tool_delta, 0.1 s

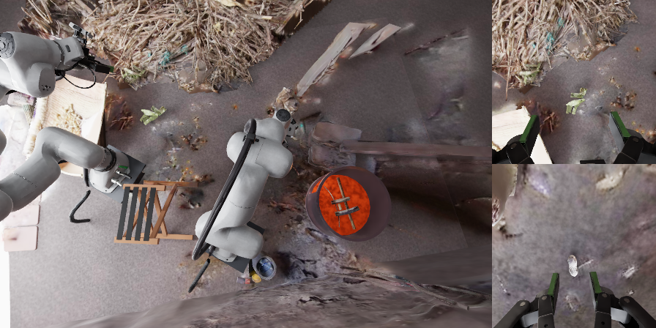R 175 1372 456, 0 100 0, 52 0 -86, 45. L -581 863 604, 23 87 44, 88 1 -48, 91. Camera 1424, 0 98 21, 100 0 0

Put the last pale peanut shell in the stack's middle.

R498498514500499492500
